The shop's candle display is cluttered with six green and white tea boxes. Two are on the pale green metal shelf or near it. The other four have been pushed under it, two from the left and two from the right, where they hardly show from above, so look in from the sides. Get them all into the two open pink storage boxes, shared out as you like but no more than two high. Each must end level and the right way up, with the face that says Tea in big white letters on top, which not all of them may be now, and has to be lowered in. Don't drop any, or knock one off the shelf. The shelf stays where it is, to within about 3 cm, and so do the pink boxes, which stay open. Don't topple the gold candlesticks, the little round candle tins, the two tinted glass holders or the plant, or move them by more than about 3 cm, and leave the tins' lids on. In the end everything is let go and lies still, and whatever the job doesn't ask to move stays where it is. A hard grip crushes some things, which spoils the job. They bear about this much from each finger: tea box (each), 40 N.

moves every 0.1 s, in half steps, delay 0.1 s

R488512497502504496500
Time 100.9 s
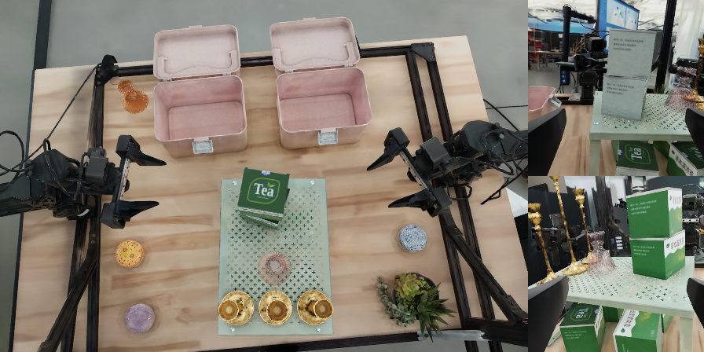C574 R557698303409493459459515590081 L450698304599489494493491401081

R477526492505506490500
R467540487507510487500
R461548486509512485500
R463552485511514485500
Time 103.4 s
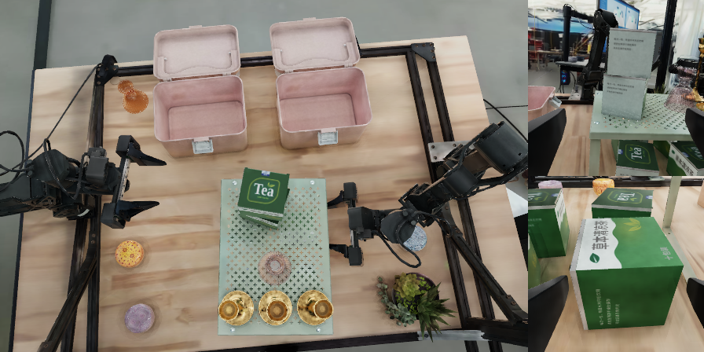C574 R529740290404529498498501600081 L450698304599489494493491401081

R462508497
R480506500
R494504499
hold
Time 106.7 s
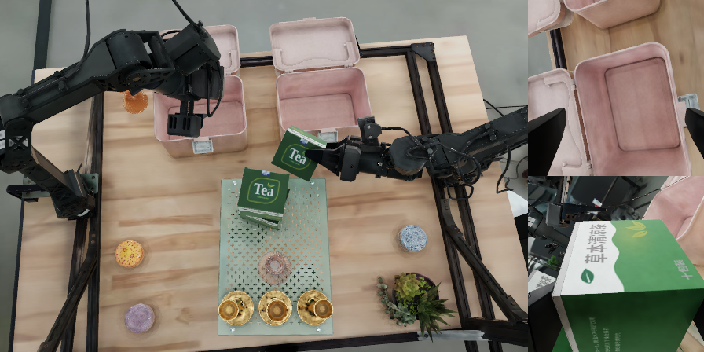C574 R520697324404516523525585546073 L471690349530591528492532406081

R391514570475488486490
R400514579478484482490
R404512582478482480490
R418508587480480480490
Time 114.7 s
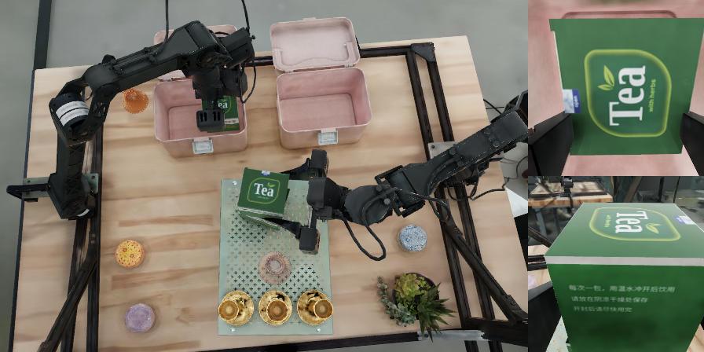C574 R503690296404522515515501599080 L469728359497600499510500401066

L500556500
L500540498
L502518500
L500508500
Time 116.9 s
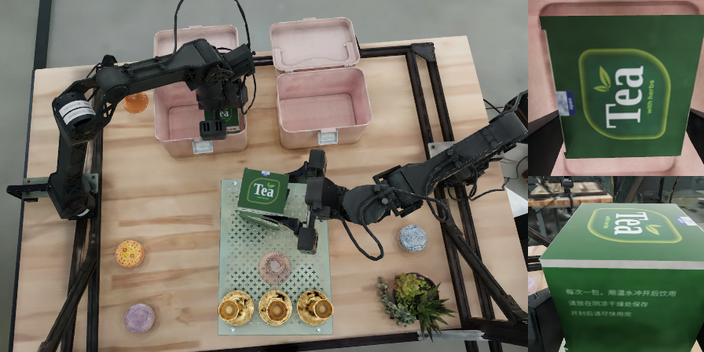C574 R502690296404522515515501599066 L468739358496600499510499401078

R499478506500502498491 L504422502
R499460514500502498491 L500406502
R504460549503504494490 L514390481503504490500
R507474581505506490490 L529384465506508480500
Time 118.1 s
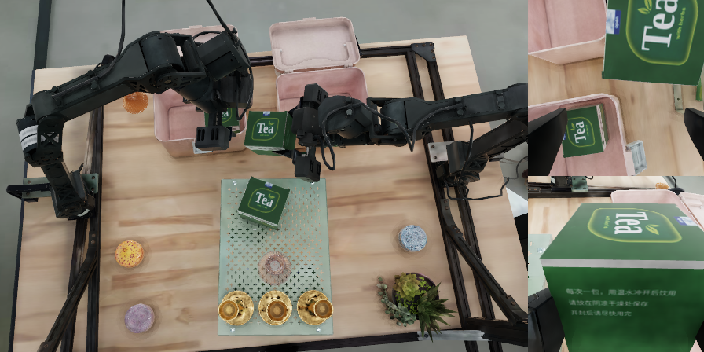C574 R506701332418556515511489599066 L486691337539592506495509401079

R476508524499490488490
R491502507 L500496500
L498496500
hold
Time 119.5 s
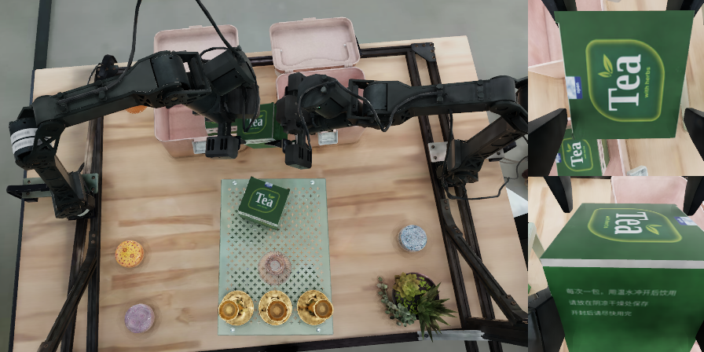C574 R502704337422562510504489599066 L491699337543590509495512401079

L504508500
hold
hold
L500500502500500500477
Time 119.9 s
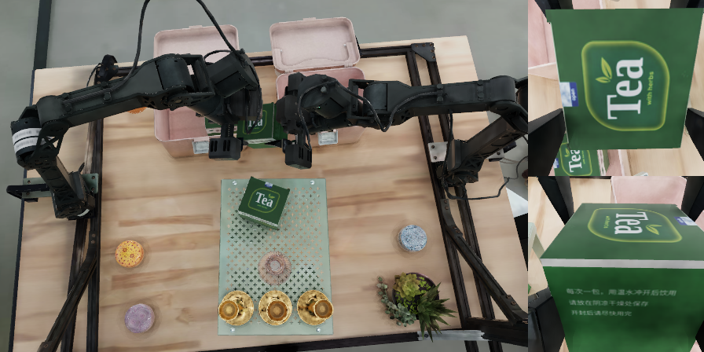C574 R502704337422562510504489599066 L492700337543590509495512401079

L500500502500500500477
L500500502500500500486
L500500502500500500491
L500500500500500500491
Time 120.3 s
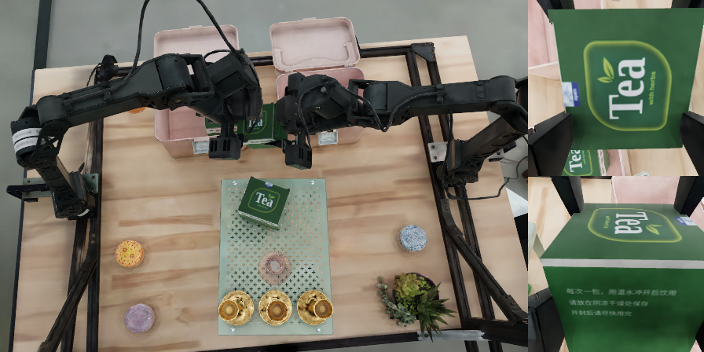C574 R502704337422562510504489599066 L492700337543590509495512401066

L500500502500500500491
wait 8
R500500498500500500515
R500500498500500500515
R516488497500498500511
R532476497
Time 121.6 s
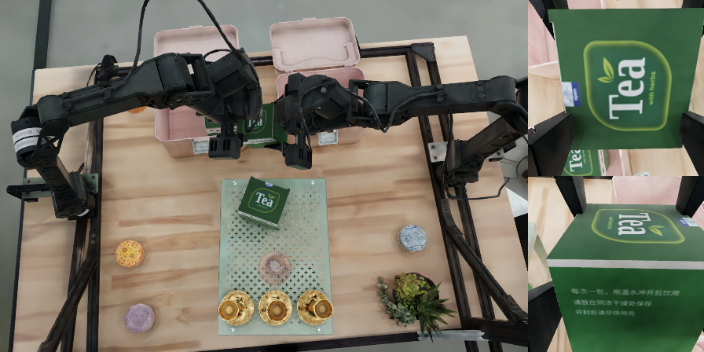C574 R502703337422562510504489599079 L491701337543590509495512401066

R543468496
R545466494 L498500500
R537462471497506494500 L473500512499496506490
R531458449493510487500 L447504525499492512490
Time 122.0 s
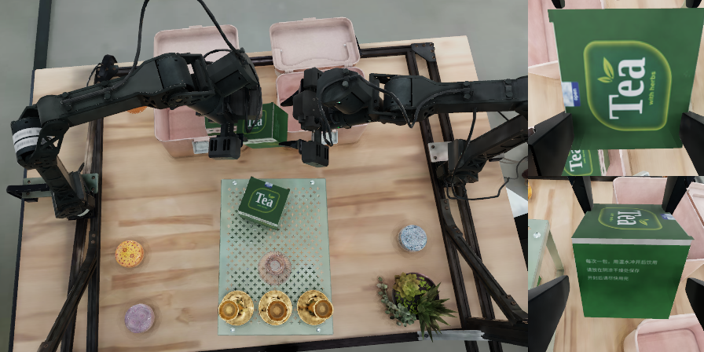C574 R510697335423563510504489599079 L491701337542590509495512401066

R505464418490518481500 L418506537498490518490
R485474400486524477500 L400508543496490522490
R470484393488526477500 L389506546496488524490
R467496397490524479500 L385508548496486526490
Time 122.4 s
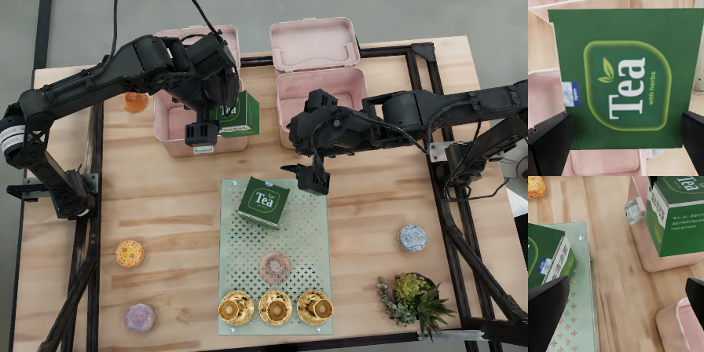C574 R510690318433573514516495599079 L474701345530595509501509400066

R468504409492520483500 L392510542496486526490
R473508419493518485500 L398512539496488524490
R480506438495516489500 L417514531496490518490
R484506450495512493500 L431514528497492516490
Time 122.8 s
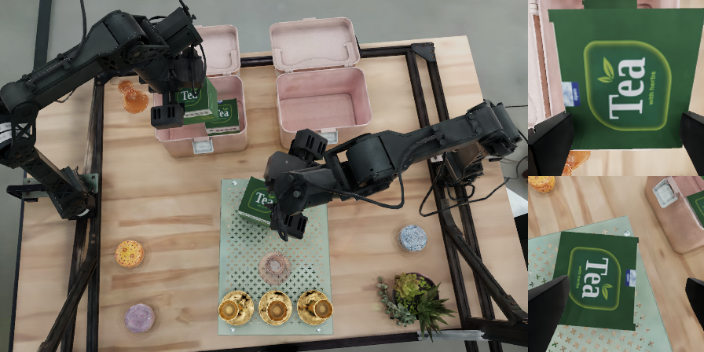C574 R504691300445581518529498596079 L453703353513599508509507401066

R492502473498506498500 L463508515497496510490
R497502492 L488502503
hold
hold
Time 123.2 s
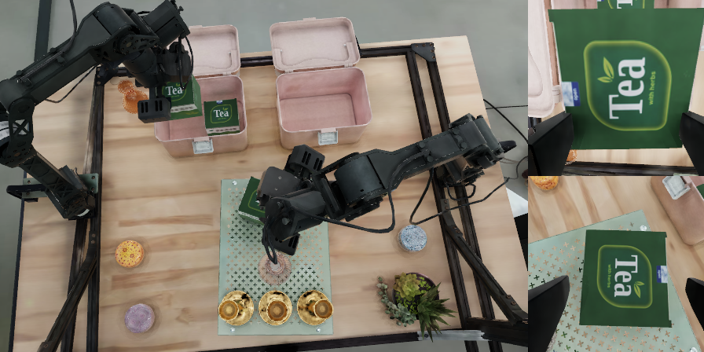C574 R503692295447582520533498594079 L446704356507599507511506401066

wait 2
R489514505498502502500 L498528500495504506490
R477528506494504503500 L496556500491506511490
R473538510496504502500 L492580499489504515490
R473538508 L490588501489502515490
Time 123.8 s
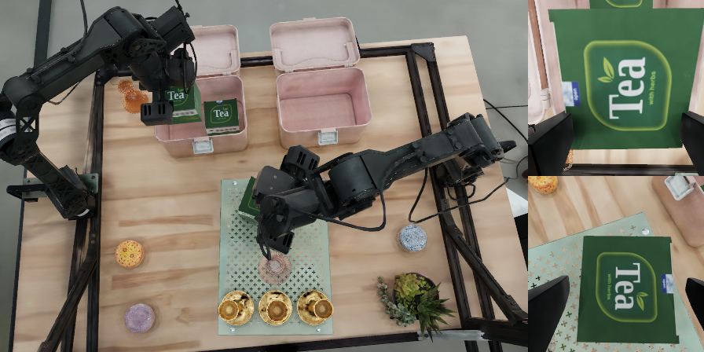C574 R500695296446582519534501594079 L445711356502600503509503400066

R477532506 L494592501493500509490
R483526507 L498590500
R492512503 L500580500
R498504502 L498570500
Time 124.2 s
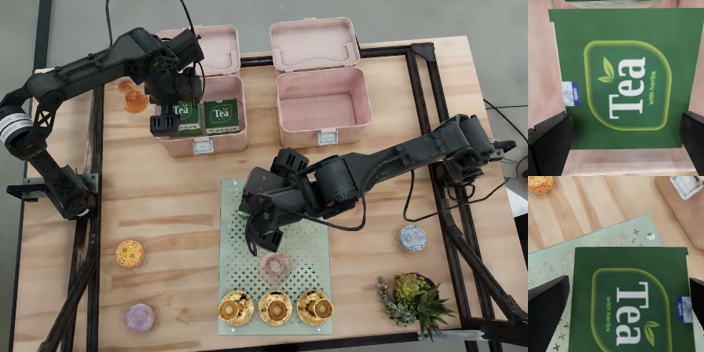C574 R496701297446582519535501594079 L444729356497600499508499400066

L500550500
L500536500
L500516500
L498506500
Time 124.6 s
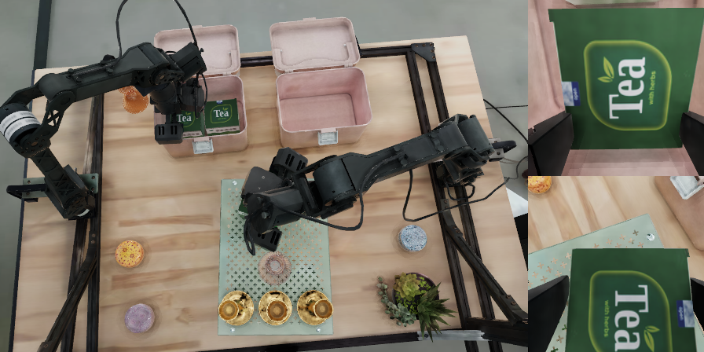C574 R496702298446582519535501594079 L444738355497600499508499400066

hold
hold
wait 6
R500500500500500500478 L500502500498500502515
R502502500500500500478 L498500500500500502515
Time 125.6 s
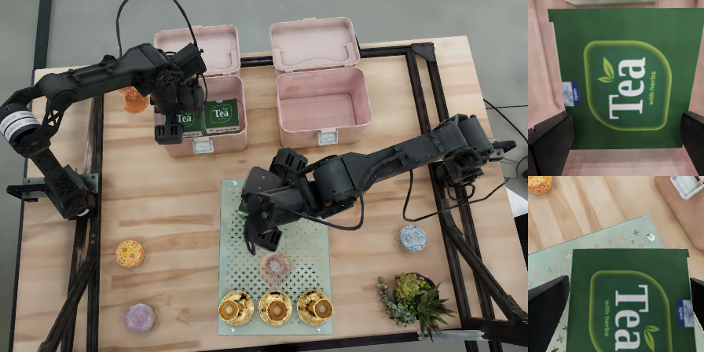C574 R496701298446582519535501594075 L444738355497600499508499400068

R500500498500500500486 L500474500500500500511
R500502500500500500492 L500446502
R502478504500502500492 L502414500
R503458508500504500492 L502396496
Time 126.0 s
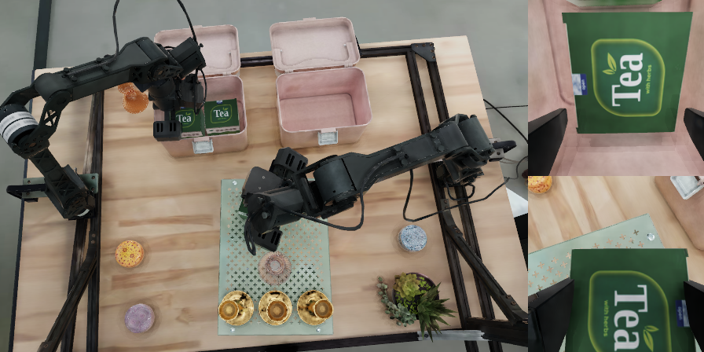C574 R496701298447582519535501594066 L444732356497600499508499400079

R516448540498518500490 L524406456509500487500
R531454573500532500490 L544426414516502473500
R547476603500544498490 L559466385520502460500
R554490615500552498490 L555496377518500455500
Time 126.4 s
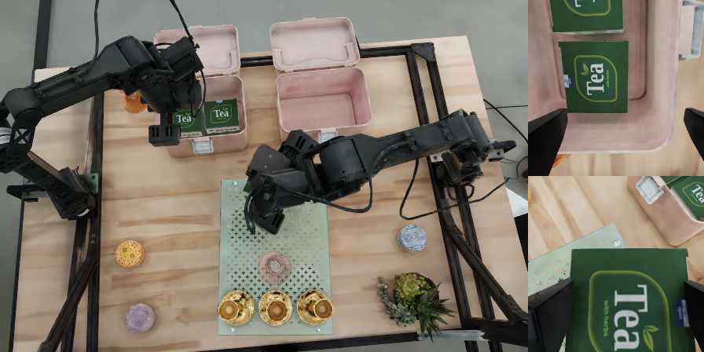C574 R500693307451583527548500588066 L450715345509599507508506400079

R559508620500554498490 L550522374515502451500
R561516618500552498490 L546530376513504447500
R562520616502550500490 L538538387507504446500
R562524614502552500490 L536542395503506448500
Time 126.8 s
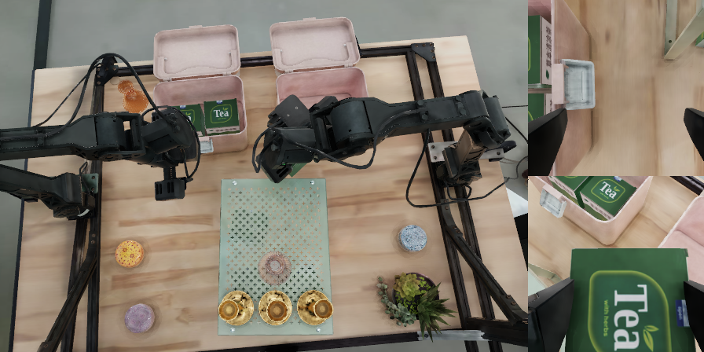C574 R512694331465583543576499565066 L460720320542589516509513401079

R566526612502552500490 L534544409498506452500
R568530611502550500490 L536542419496508453500
R563528602502546502490 L534540435492510459500
R558526594502544502490 L533534443491510463500
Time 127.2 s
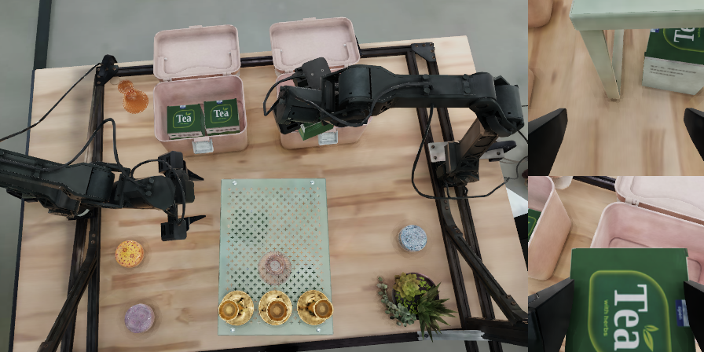C574 R525700354482583554594498534066 L467729302570570513509509401079

R549520577502536502490 L528528454491508469500
R543516562502530502490 L526524460492508473500
R523508532502516502490 L519518472494508479500
R507502511 L514514477495506484500
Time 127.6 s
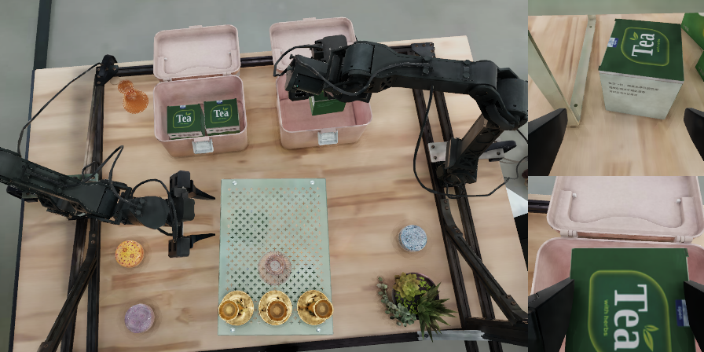C574 R535704368495582557599498512066 L472735294584554505504502400079

L509506487497504492500
L505502494
hold
hold
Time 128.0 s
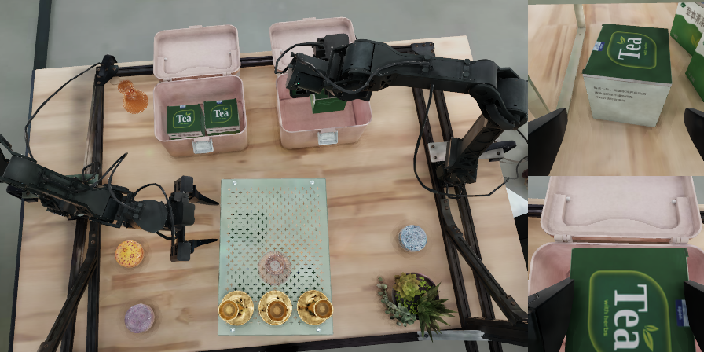C574 R535704368495582557599499510066 L473736292587550502502501400079

hold
R498526502 L514502497498500498500
R494554499500502502490 L529502495496502496500
R496578500 L533506495
R498588500 L530510497
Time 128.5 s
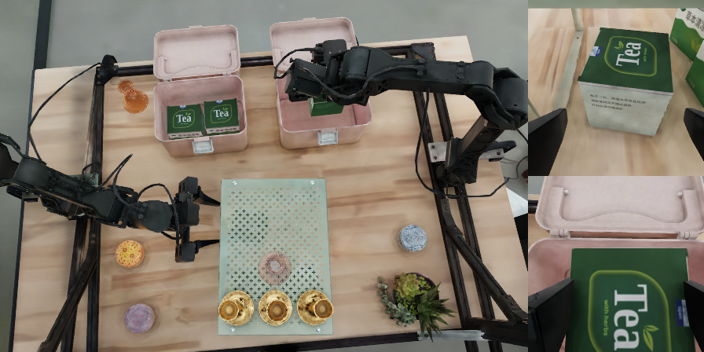C574 R534711369495582558600499510066 L477737291587549501501499400079

R498594500 L530516499
R498592500 L534514499
R500580500 L530512499
R500570500 L526512500
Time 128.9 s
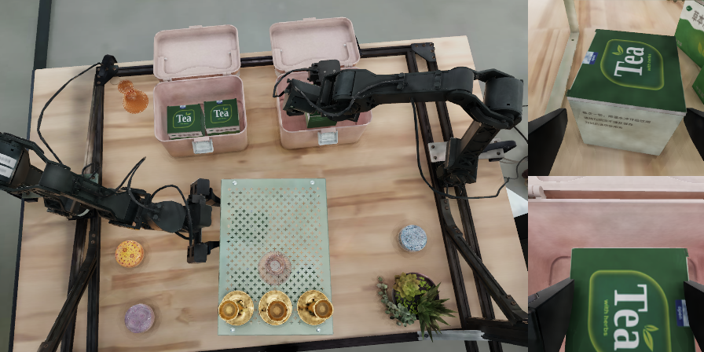C574 R534728368495582558600500509066 L483740291587549501501499400079

R500550500 L516506497
R500538498 L506500499
R500518500
R502508500
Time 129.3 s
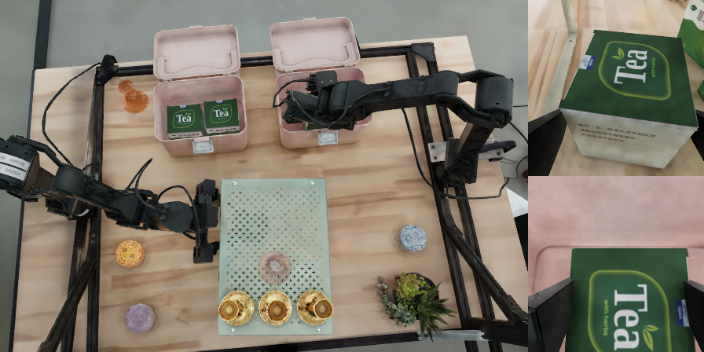C574 R534738368495582558600500509066 L485742291587549500501499400079

hold
hold
hold
R502500500500500500515 L502500500500500500477
R502500500500500500515 L502498500500500500477
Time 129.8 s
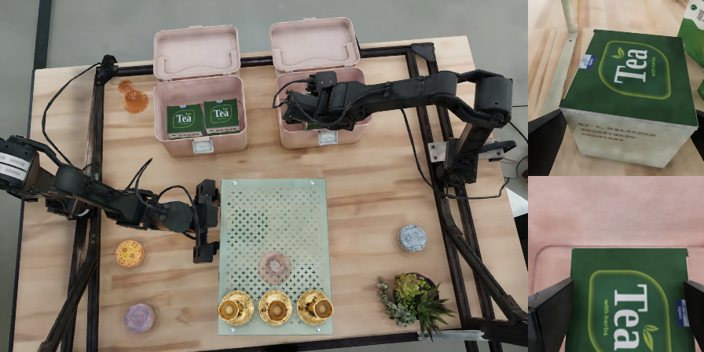C574 R534738368495581558600500509067 L485742291587549500501499400076

R500480500500500500511 L500498498500500500485
R498456500 L500500500500500500489
R498428500 L484488501500500500489
R502416500 L470472499500500500489
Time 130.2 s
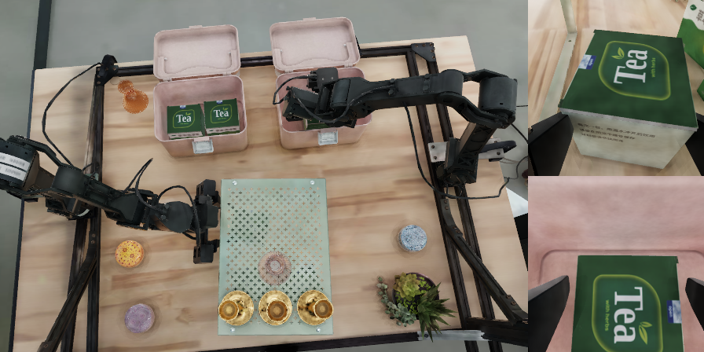C574 R534732368495582558600500509079 L485741291587549500501499400069

R490402473502486502500 L446464501500498502490
R485398448506472505500 L431462504498498504490
R476422409507454509500 L419470511497494510490
R474448387509444513500 L412476514497492514490
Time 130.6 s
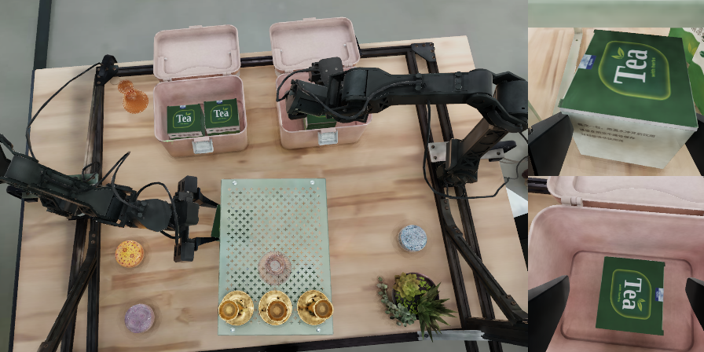C574 R532714361485580558597502522079 L474734291586550501502498400069

R475476375511440513500 L418476519497490514490
R479486376511440513500 L423474525499488514490
R485492374513440513500 L441456535499486512490
R492496371513440515500 L450442542499486510490
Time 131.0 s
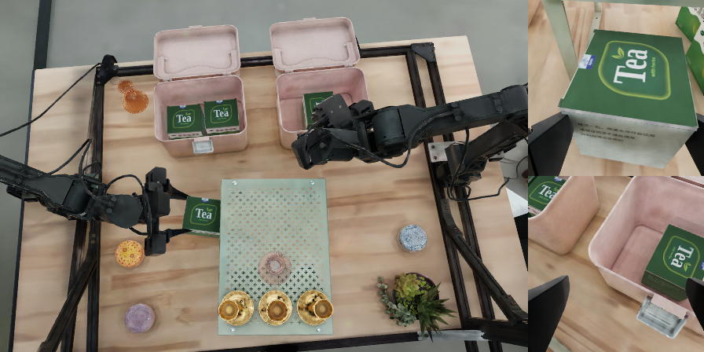C574 R527708337455573551580507560079 L458729296581559506509498400069

R502496368513440515500 L472418564499486506490
R508496366513442515500 L489402577500488504490
R524500370512442517500 L504410589500490498490
R536504373512442519500 L514426590501492492490
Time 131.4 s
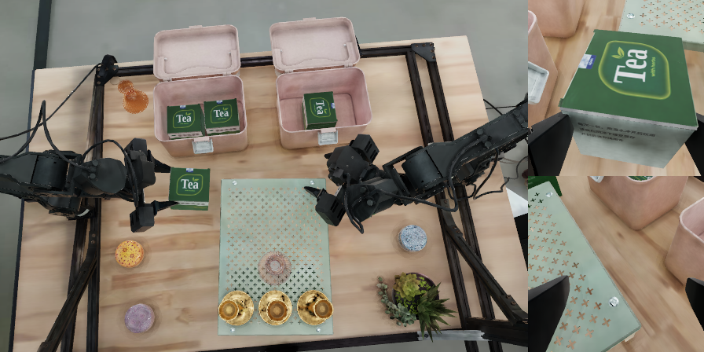C574 R528708310430564533547507588079 L454712309577562513520497402069

R551516380510444519500 L527452595503494490490
R559528387508446519500 L535472600503494490490
R553550400507452517500 L540490610505494490490
R540564409507456515500 L539498620505496490490
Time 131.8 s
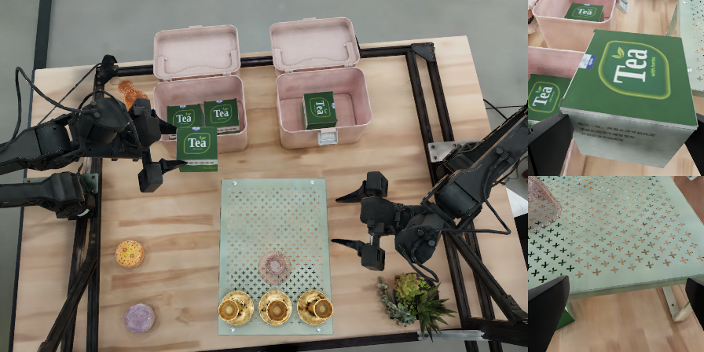C574 R538712286415552506509504599079 L459704329580557518525496403069

R519570421505460512500 L533506618505498492490
R502570430503464508500 L526510613505498492490
R487564441501468508500 L520512592505500494490
R479558444501470508500 L513510579505500494490
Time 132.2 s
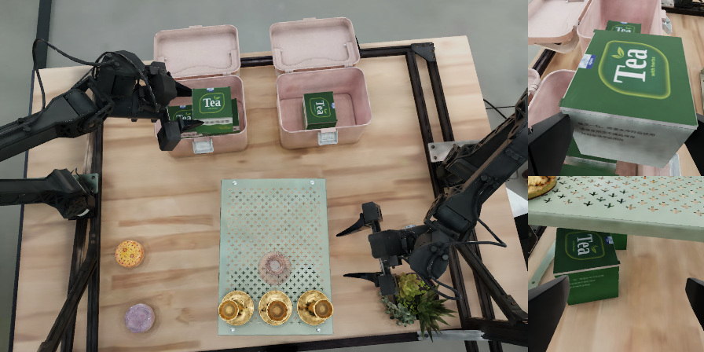C574 R541726270413546484482501598079 L466707351582553521527497404069

R476546456501474508500 L508504541
R479538464501476506500 L503500512
R488520483500488502500
R497506494
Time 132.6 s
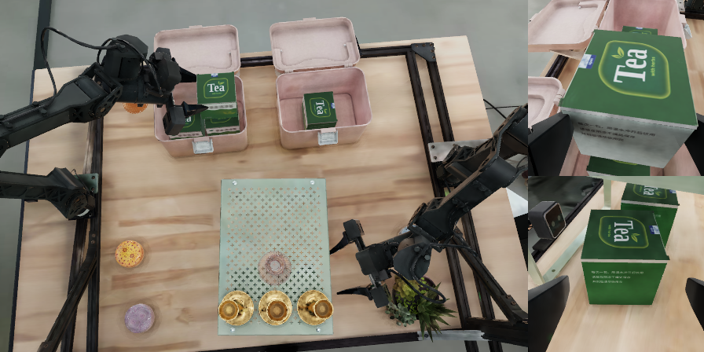C574 R537735262415542469465498594079 L467708359583551521526497404069

hold
hold
hold
R484504495 L500518500502500498490
R469510489496500500500 L498538502504500496490
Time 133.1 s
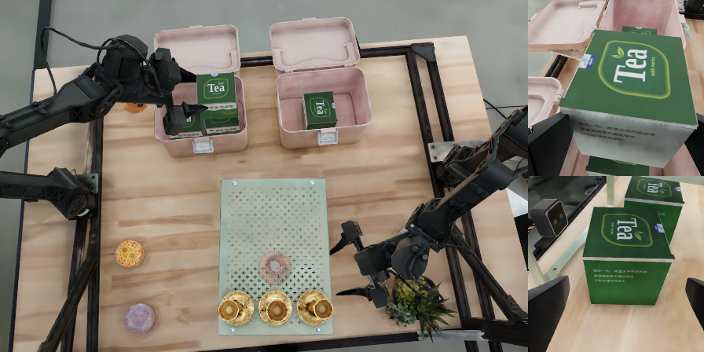C574 R536736262415542469465499594079 L467708359584551521526498404069

R463514487 L500556502
R463516485 L502562500
R471514487 L500552500
R477512490 L500536500
